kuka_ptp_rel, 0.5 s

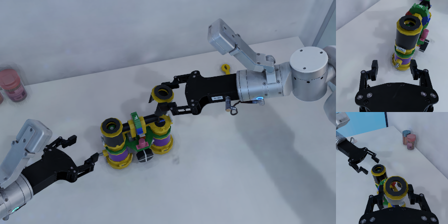R joints 71 39 -77 -59 64 6 54, 586 -88 195, 27 91 -33, 95 -31 -7, 44. L joints -43 49 54 -90 -50 19 -20, 550 104 110, 57 -70 -43, -77 -63 0, 58. Camera 205 -3 744, 53 -12 -84, -21 -98 0

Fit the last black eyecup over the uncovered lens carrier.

R: PTP_REL {A1 -2.39, A2 0.23, A3 0.72, A4 -0.55, A5 1.97, A6 -0.15, A7 -1.75}
R: GRIP(0.0)
L: GRIP(58.5)
